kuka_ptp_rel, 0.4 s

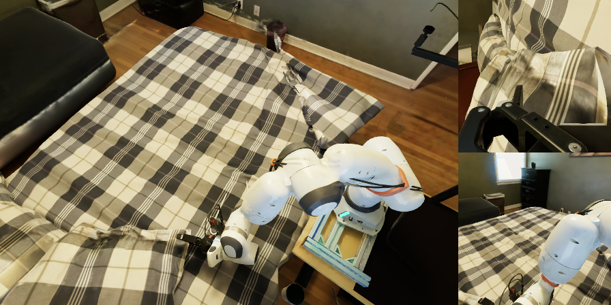R joints 44 59 10 -100 -144 122 65, 521 531 94, 89 33 -32, -27 -18 -94, 88. Camera 228 586 1203, 29 -41 -86, -81 -58 0

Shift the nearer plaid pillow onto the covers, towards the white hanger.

PTP_REL {A1 -0.10, A2 -0.04, A3 0.06, A4 0.00, A5 -0.05, A6 0.00, A7 -0.04}
GRIP(87.9)
